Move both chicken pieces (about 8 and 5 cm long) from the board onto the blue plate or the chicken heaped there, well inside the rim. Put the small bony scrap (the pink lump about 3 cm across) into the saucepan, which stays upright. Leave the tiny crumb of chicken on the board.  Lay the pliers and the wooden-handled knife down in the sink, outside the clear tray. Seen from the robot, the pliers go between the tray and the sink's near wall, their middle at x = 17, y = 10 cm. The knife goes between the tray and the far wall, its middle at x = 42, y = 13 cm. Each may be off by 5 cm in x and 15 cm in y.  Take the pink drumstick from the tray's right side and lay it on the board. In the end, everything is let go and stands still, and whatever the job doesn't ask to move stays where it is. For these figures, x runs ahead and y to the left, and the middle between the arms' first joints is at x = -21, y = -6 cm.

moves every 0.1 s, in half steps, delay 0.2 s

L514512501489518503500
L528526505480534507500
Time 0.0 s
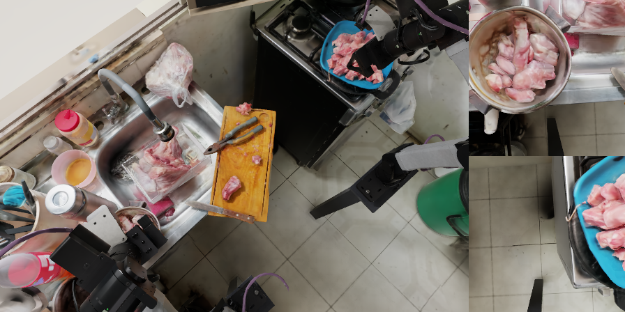C572 R582661370472589535577499564090 L445662256473590534576498565090

L553548511464562512500
L572564515455580514500
L586568519453598517493
L590570518452606519493
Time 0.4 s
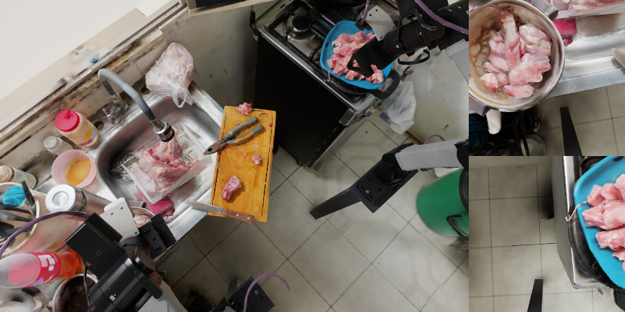C572 R582661370472589535577499564090 L452669259479594527590507543090

L590570518456612520477
L588570517458614521480
L583568522462616522470
L580568528464616522480
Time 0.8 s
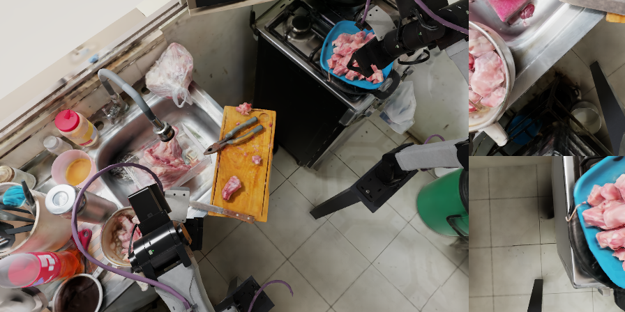C572 R582661370472589535577499564090 L470681264486598514597516483064

L578572533466616523489
L580576536468616523500
L580576536471616526500
L582576536473616526500
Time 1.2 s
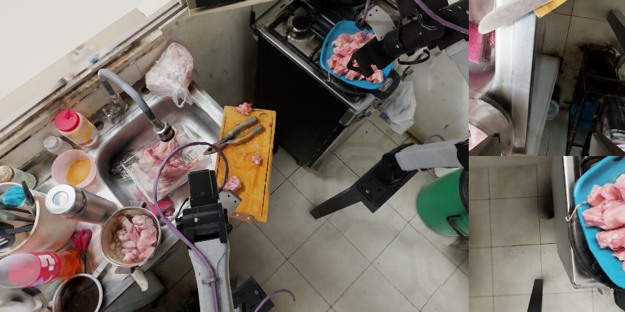C572 R582661370472589535577499564090 L485693268483598504566515426044

L576570533477608525500
L571566530480600524500
L558554524485582521500
L551546520487570520500
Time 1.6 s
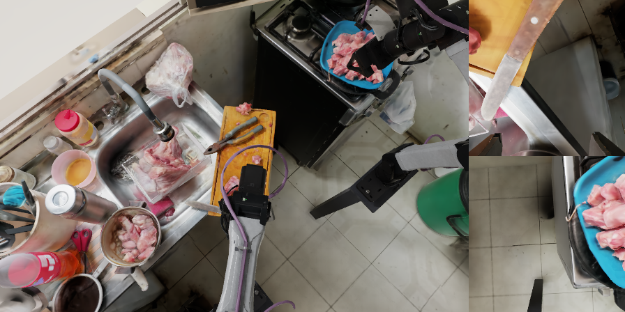C572 R582661370472589535577499564090 L500705272474596503512507401044

L536536513490552516500
L526530504491540512500
L511520498492524508500
L501512496494512507500
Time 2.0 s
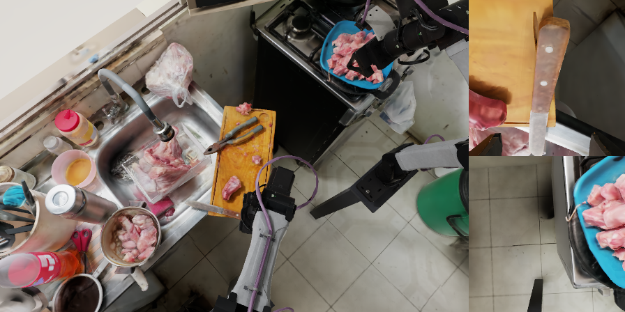C572 R582661370472589535577499564090 L508711275469595508481502402044

L497508495495506505500
L496506493495504505500
L496506491495504505500
L496508491495504505500
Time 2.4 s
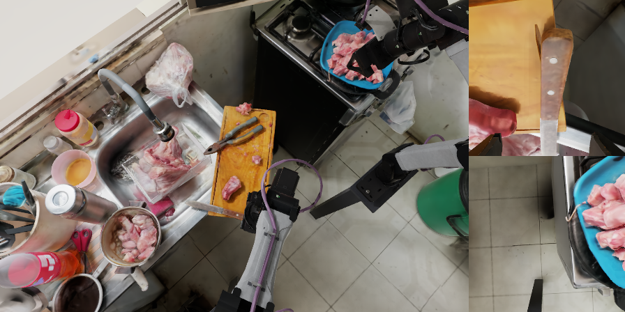C572 R582661370472589535577499564090 L509712276469594509477502403044

L498506491495502503500
L498506493
L499502496
L499500496
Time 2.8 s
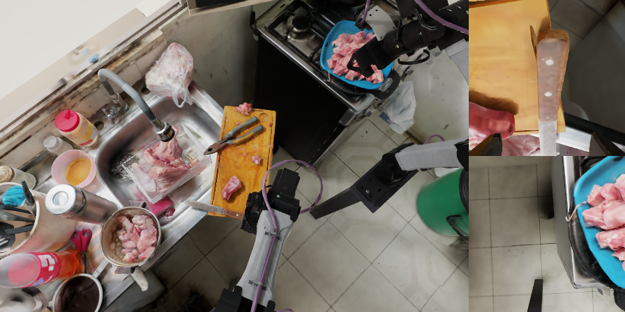C572 R582661370472589535577499564090 L509712276467594509475500403044

L499500496
L499500496
L499500496
hold
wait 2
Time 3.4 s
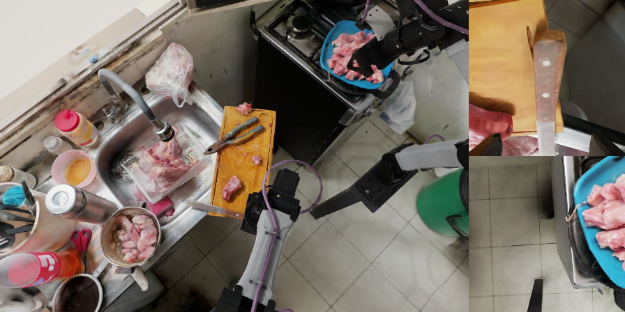C572 R582661370472589535577499564090 L509713275467594508475499403044

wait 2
L506520508502504499500
L513542515507506498500
L513562515507506498500
L512570517507504498500
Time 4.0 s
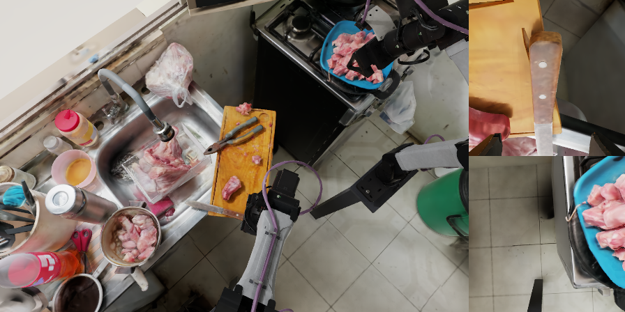C572 R582661370472589535577499564090 L509715274467594507474498403044

L506560516507502498500
L505550514505502497500
L505528514505502497500
L506512516507502498500
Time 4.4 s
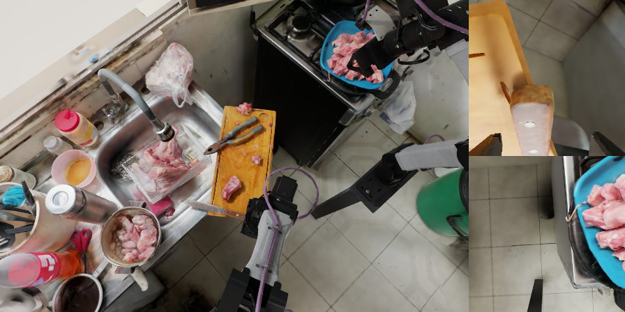C572 R582661370472589535577499564090 L509725273466594506473496404044

L506504516507500498500
L505502514
L503502511
L504502509
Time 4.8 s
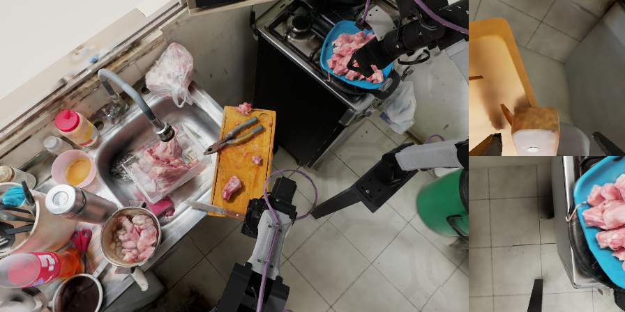C572 R582661370472589535577499564090 L509727273467594507473497404044

L502502509
L501500506
hold
hold
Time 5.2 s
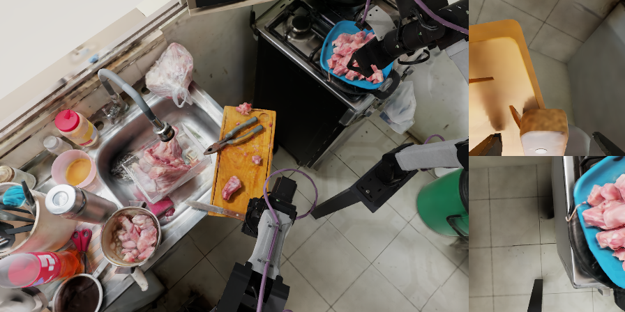C572 R582661370472589535577499564090 L509727274467594508473499404044

hold
hold
L500500500500500500460
L500500500500500500460
L500500502500500500479
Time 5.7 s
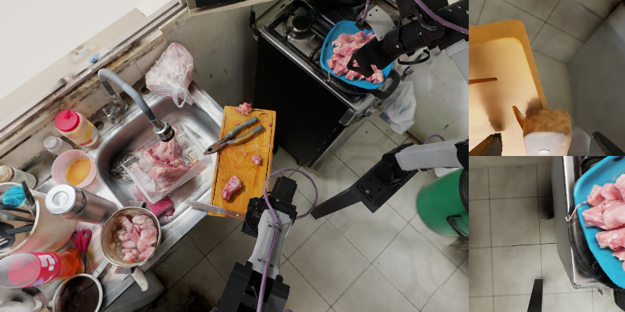C572 R582661370472589535577499564090 L509727275467594508473499404021

L500498500500500500481
L500500500500500500481
L502500500500500500481
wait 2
L498480491499486498490
L494460482497474495490
L489442479503440488490
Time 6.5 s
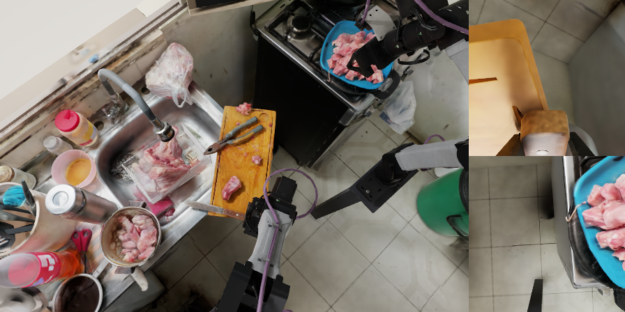C572 R582661370472589535577499564090 L509727274467594508473499404020

L485432478510412484490
L469426484517390481490
L461428491519382480490
L444430503524376479490
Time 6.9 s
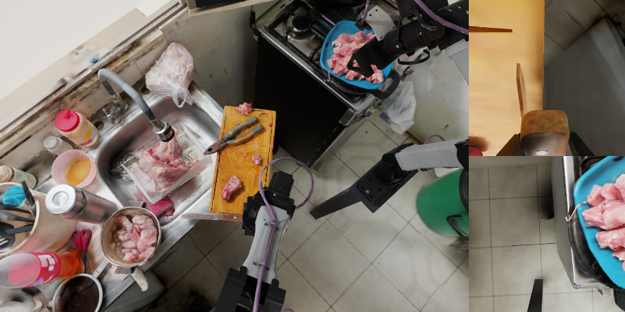C572 R582661370472589535577499564090 L507720274470595501505502400020

L431432514527376480490
L424436523532376479490
L424438527534376479490
L420442532536378480490
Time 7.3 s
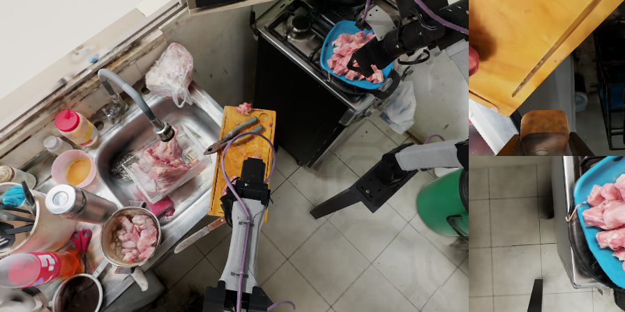C572 R582661370472589535577499564090 L494711277479598497563511423020

L417442537538378480490
L409442544540378479490
L406442549540378479490
R487510485493488494500 L398446558543380475490
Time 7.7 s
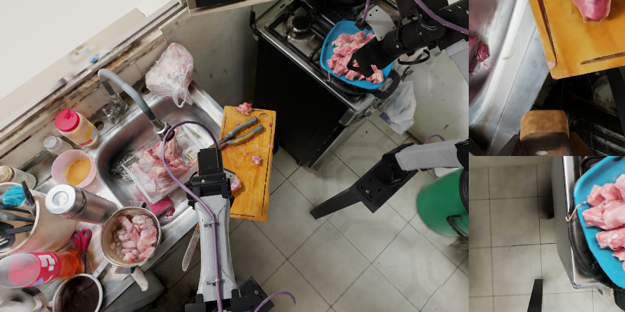C572 R582661370472589535577499564090 L478704282486599504596514477020

R475520469489478487500 L394452565543380473490
R452536445478458478500 L379456582551382475490
R435546427474444473500 L366452601561384478490
R419554408469428466500 L360458618570390482490
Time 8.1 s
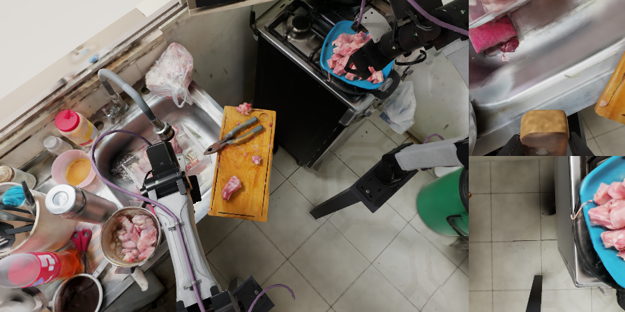C572 R579663368473591531573499569090 L462697288490599513595505532020

R408560395468420461500 L358464628575394487490
R400562387471414460492 L365474632581398489490
R400564387473414458492 L366478636585402490490
R403564390478416462486 L372480636588410493490
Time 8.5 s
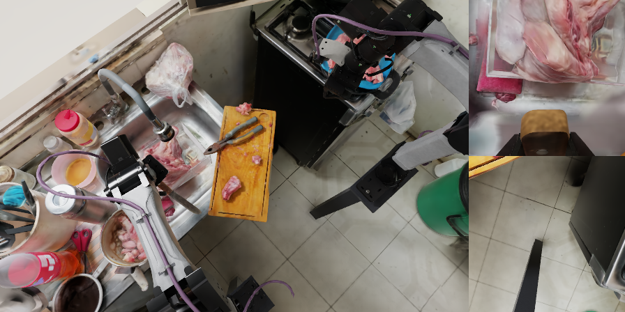C572 R559673353482598504536502593086 L438696304482592534558482579020

R403562392484418465490 L375480634590416495490
R405564393489422470489 L384488630587428498490
R404562394492424475494 L394498624580438501490
R405564399496426481500 L409518612565454503490
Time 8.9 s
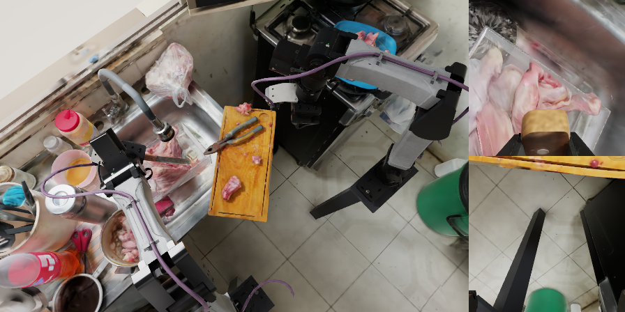C572 R538685335500600492492508599070 L422700321468579553521452585020

R404566403499428485500 L424528603552468504490
R408566406502432490500 L453530600539478499490
R409564408505436495500 L478524600532484493490
R421558417506444499500 L497530582521482482490
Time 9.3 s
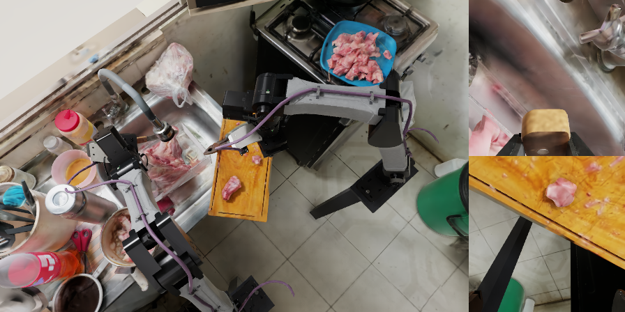C572 R517697318507600493456509589068 L412716333460571558503438578020

R429554427506450501500 L508552562508478469490
R444546441505460503500 L494574525496468458490
R452540453507466504500 L481594495486460449490
R472532464506474501500 L476596482483460453490
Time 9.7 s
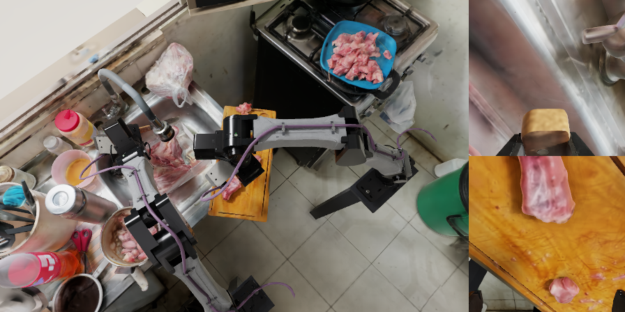C572 R501707304503600497433504574068 L413725344464574557488435575020

R478526470504480501500 L469592474485462459490
R496520483503488497500 L471578476489470470490
R502514492501492494500 L474564488495478480490
R509510498502494492500 L482544500500486490490
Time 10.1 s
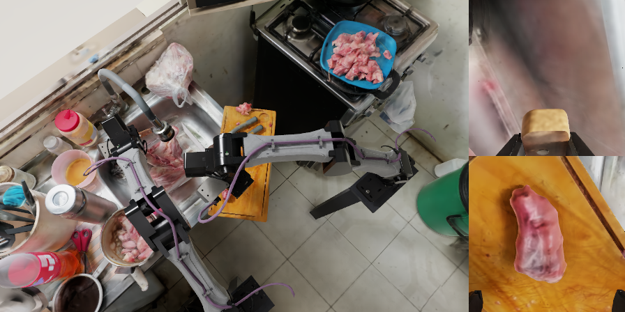C572 R496710300499600499426500568068 L409738342470584546466446577020

R511510498502496492500 L487532509503492495490
R519512498502496490500 L491514510505496497490
R521512499501496488500 L492510508
R521512499501496488500 L497508503
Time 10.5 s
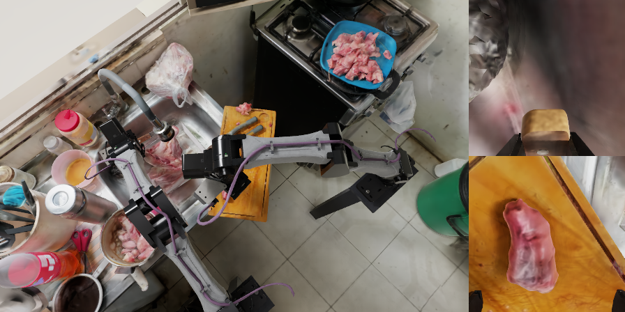C572 R494710299497600500425498567068 L406746341472587541458450576020

R515508497500498492500 L497506503
R509504498 L495506503
R505500497 L497506503
L496506501
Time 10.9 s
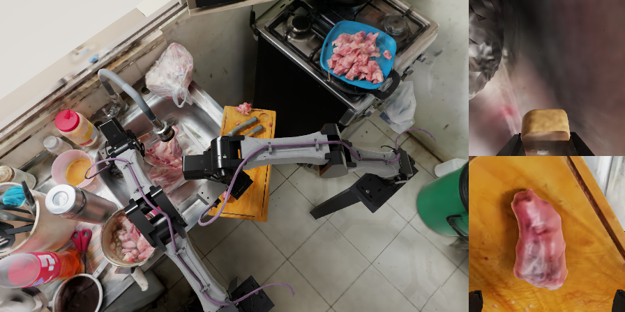C572 R496711299501600500425501566068 L406746342472587542458450576020

L498504501
hold
R498494500
R496494501
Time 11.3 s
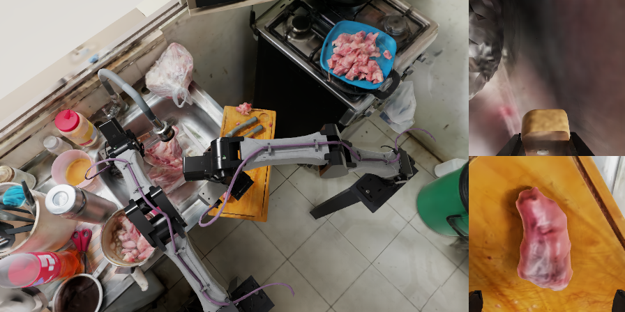C572 R497712299503600500424502565068 L406747342473586542456450575020

R496492501
R496492501
R496494499
R496494501
R492500500501504506500 L500500500500500502515
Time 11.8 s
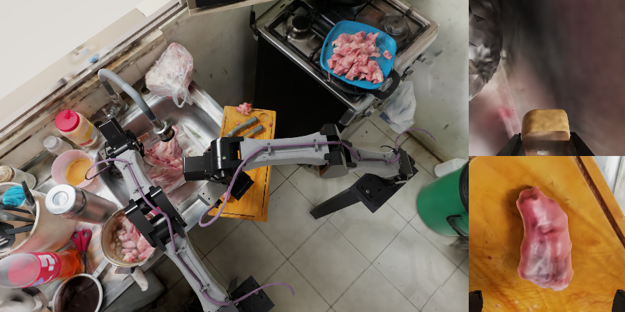C572 R497712299503600500424502565068 L406747342473586542456449574020

R488508499500508510500 L500498500500500500515
R490522500500510510500 L500498500500500500513
R486524499499508512500
R480528499499508514500
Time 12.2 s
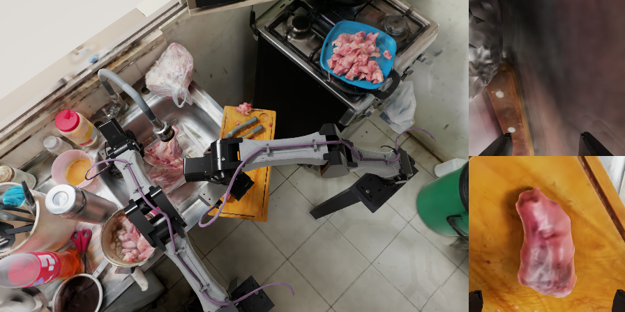C572 R498716299504600500425503566068 L406747342472586542456449574033

R480538499499506514500
R490540500500506510500
R498536500501504506500
R492512500500504508500
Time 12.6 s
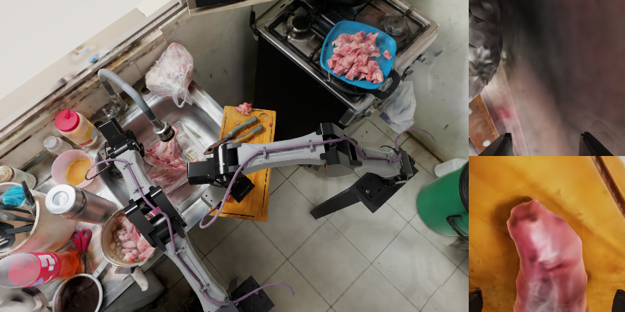C572 R499726299505600500426503568068 L406747342472586542456449574033

R488496499500504508500
R490496500498504508500
R494496501499504506500
R496496501
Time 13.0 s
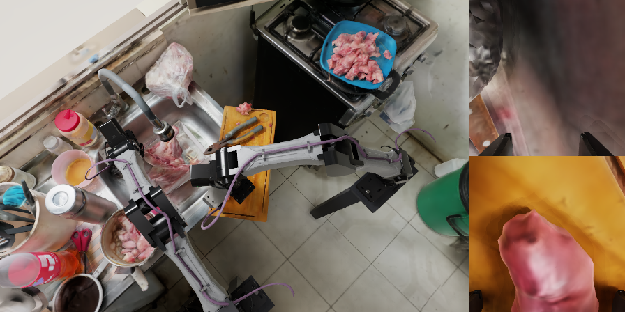C572 R499728299503600501427502568068 L406747342472586542456449574033

R496496501
R496496501
R498496501
R498496501
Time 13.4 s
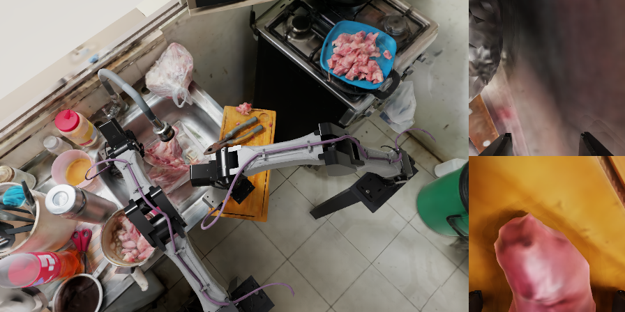C572 R498728299502600501427501569068 L406747342472586542456449574033

R498494500
R500496500
R500494498
R500496500
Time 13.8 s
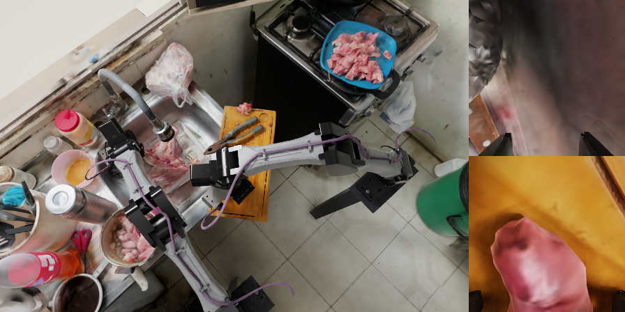C572 R498728299501600501428500569068 L406747342472586542456449574033

R500496498
R500496500500500500460 L504478499501500502500
R500496500500500500460 L506458499
R502496500500500500460 L515418508509502506500
R500496500500500500460 L520378513516504512500
R514474503499502494461 L527344523522510518500
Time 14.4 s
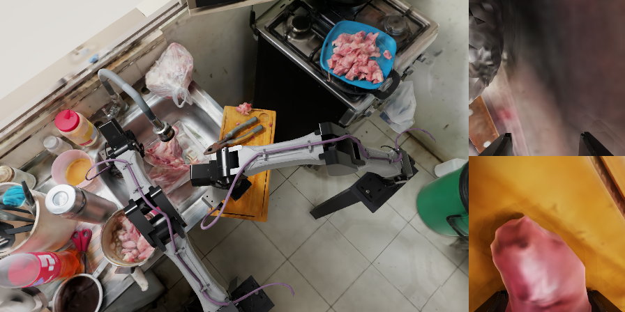C572 R498728299501600501428500569040 L406747341472586542456450574033

R525450508498504489461 L530320544533518524500
R541432526497516485490 L531330532530528528500
R555424544496526483490 L533358508522538528500
R585428580494542474490 L535394465504544534500
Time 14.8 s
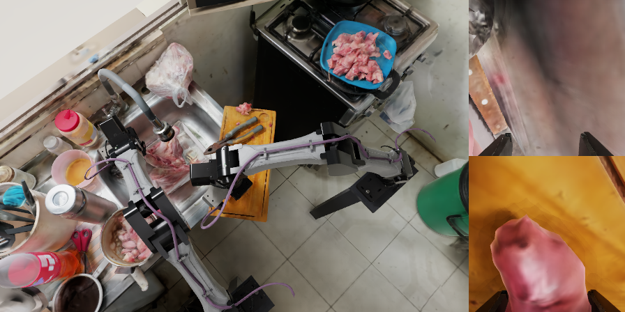C572 R500723300504600501429502570040 L412731342471582549463443573033

R607434604493554469490 L539418440492548543500
R627450621494564466490 L551434416479552553500
R639462622494570464490 L556436406473554559500
R640472618494572466490 L569438401469556558500
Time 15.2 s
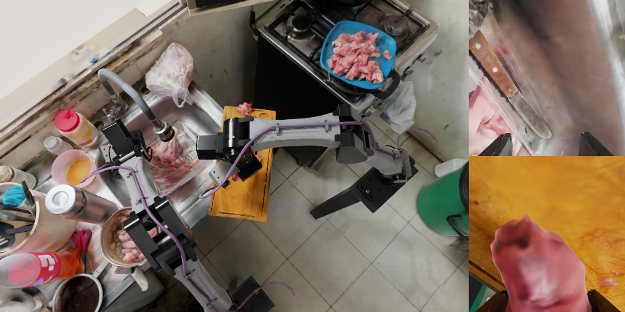C572 R512711316513599496449510586040 L421725331473582550486445583033

R637476615495574470490 L586440401466560556500
R635476615498576475490 L604444412466560545500
R635476615501578480490 L614452419467558535500
R635476615502578484490 L633460425465562526500
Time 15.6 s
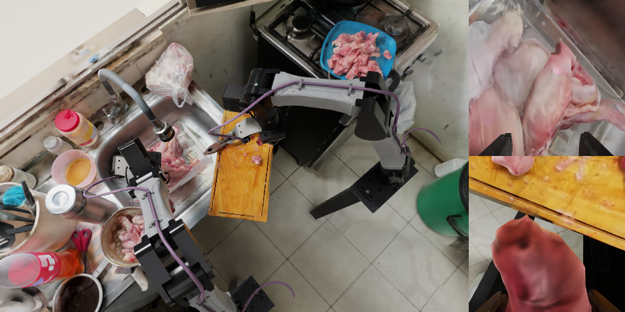C572 R531706336522597489484514598040 L434721315470585543516460590033

R635476615506578485490 L652472424460566521500
R635478615507580487490 L659480438457576516507
R637480615509580488490 L656484451455584514507
R637480613513580491490 L650486477454594512510
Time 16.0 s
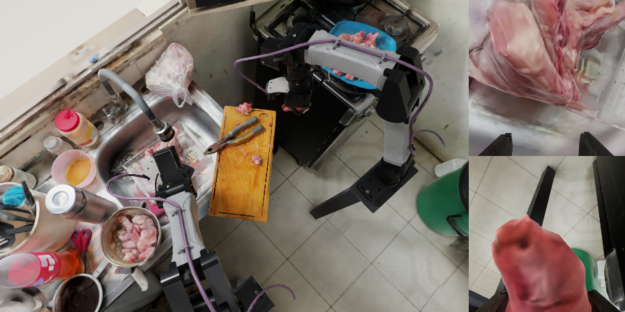C572 R554700360517597482534512593040 L461716304475590537553481582036

R637482615514580493490 L647486496452604511507
R633484614517580498490 L645478529459600507510
R625484621522578501490 L646488544462594503507
R611490618526570504490 L635498537466578498500
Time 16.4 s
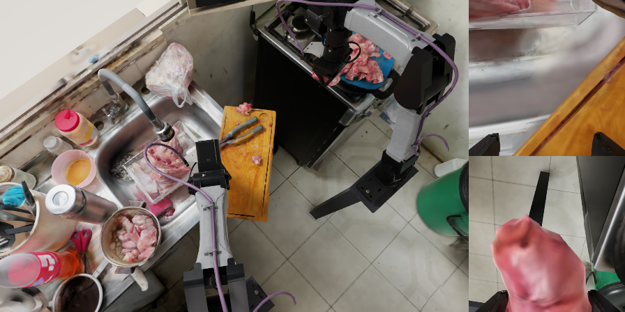C572 R577696379510598482573505569040 L486713307487595528588498548049

R600496615530560505490 L624498532472566497500
R585512601526548504490 L603494527478550497500
R572522592522540503490 L590492526484542496500
R552536574516528502490 L570494519490530498500
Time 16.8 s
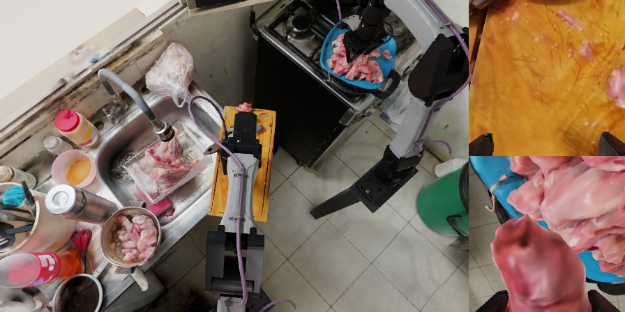C572 R596694396502600493593501538040 L507713317496598519599502514053

R539550561510518500490 L552496515493522496500
R525560541502510499490 L529496501494514499500
R517568523494504499490 L513496497496510499500
R512562511492502498490 L506498491496506499500
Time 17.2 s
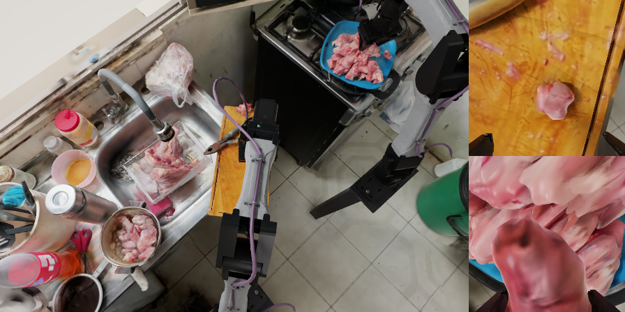C572 R604695404499600502597500526040 L516712322499599517600501502053

R508550510494502499490 L506498493496506499500
R505540512 L505498495
R503534511 L505496495
R504532509495500497490 L505498495
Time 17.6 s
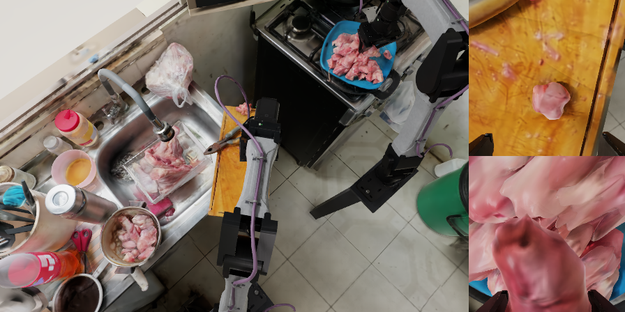C572 R605698404500600501597500525040 L516712322499599516600501501053

R504532507495500497490 L505498497
R505530505494500499490
R503522503
R503510503
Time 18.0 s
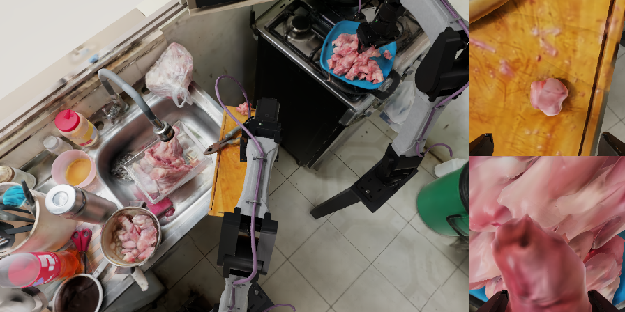C572 R604700405500600501597500525040 L517712321500599515600501499053

hold
hold
hold
R500500500498498500522 L502520511504498499500
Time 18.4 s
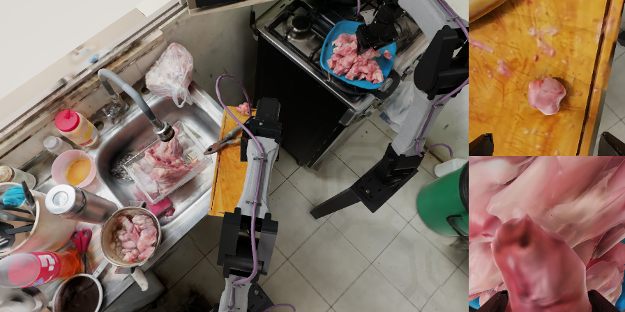C572 R605702405500600499597500524040 L517712321500599515600500499053

R500500500498498500522 L503542521508496500500
R500498500500498500520 L502566519506496499500
R500496500 L500588510
R500494500 L498582500498496500500
R500494500 L497566495498496501500
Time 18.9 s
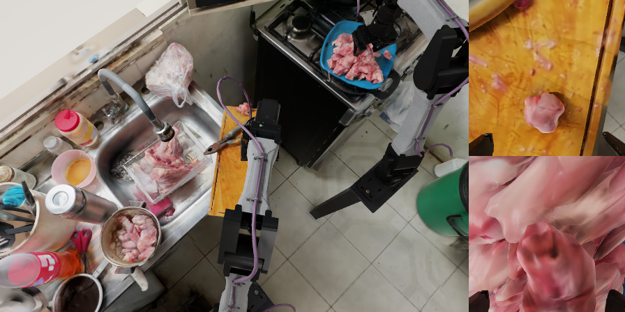C572 R605703405500600499597500525061 L518718323500599516600500499053

R500494500 L498536500
R500494500 L498520501
R500494500 L500512502
R500496500 L499512498
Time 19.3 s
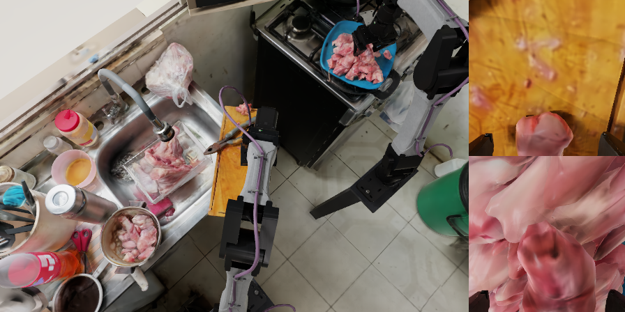C572 R605703405500600499597500525061 L517725322500599515600500499053

R500496500 L499512496
R500496498 L499514496
L499510496
L498506500
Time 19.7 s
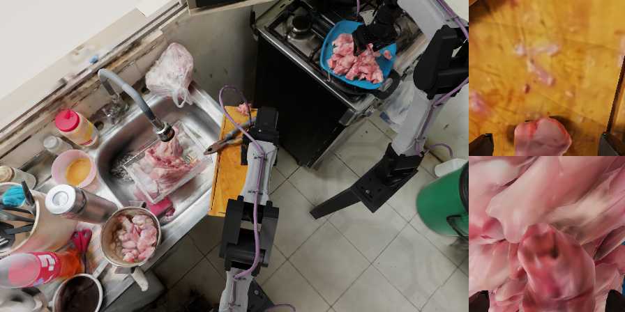C572 R605703405500600499597500525061 L518726322500599515600500499053

L498504500
hold
hold
hold
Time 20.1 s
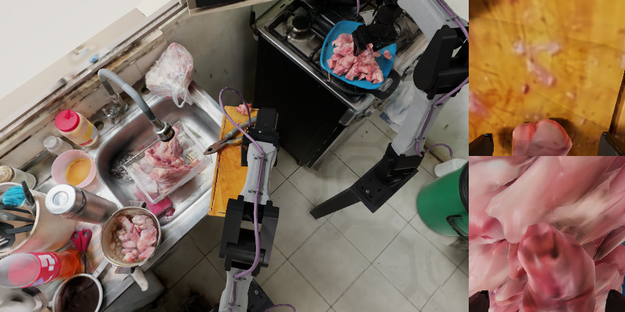C572 R605703405500600499597500525061 L518726322500599515600500500053

hold
hold
R492476492496502499500 L498500500500500500460
R485458484492500498500 L498500500500500500460
R453456480493498496500 L498500500500500500466
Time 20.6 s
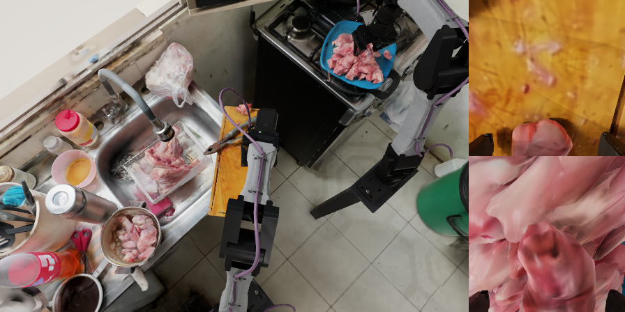C572 R605702405500600498597500525061 L518727322500599515600500500034

R426472474491496496500 L498500500500500500476
R380502459487490495500 L492478492498500500476
R357522453487486493500 L486458482494500501476
R347538451488486491510 L459440463494494499490
